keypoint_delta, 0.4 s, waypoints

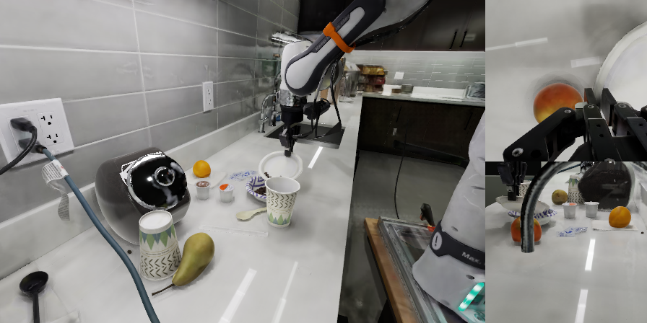R 172 294 776, 4 100 5, -56 6 -83, 13. Camera 401, 1 40 92, 100 -3 0

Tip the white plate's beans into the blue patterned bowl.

R475481451525484540539493563
